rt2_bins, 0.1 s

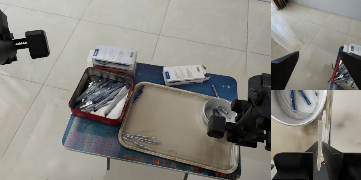R 268 -253 46, 1 1 -100, -9 -100 -1, 6. L 329 365 273, 68 31 -66, 39 -92 -2, 86. Camera -31 -9 719, 54 9 -84, 17 -98 0

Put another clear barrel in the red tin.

0 128 128 135 128 128 128 255 128 128 128 128 128 128 0
